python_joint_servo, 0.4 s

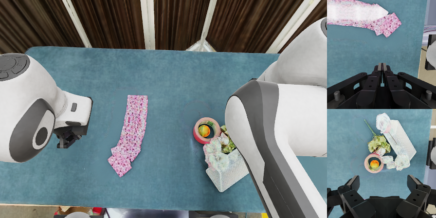R joints -1 -41 -1 -153 0 112 45, 331 -257 319, 0 1 -100, -100 2 0, 85. L joints -4 -36 -3 -162 -2 121 41, 300 217 226, -10 1 -99, -99 2 10, 1. Camera 154 -39 846, 35 0 -94, 2 -100 1
right.servo_j([-0.014, -0.712, -0.015, -2.663, 0.008, 1.952, 0.777])
right.gripper.move(0.085)
left.servo_j([-0.061, -0.620, -0.056, -2.833, -0.031, 2.110, 0.719])
left.gripper.move(0.001)

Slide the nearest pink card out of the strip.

left.servo_j([-0.106, -0.471, -0.094, -2.895, -0.093, 2.248, 0.668])
left.gripper.move(0.000)
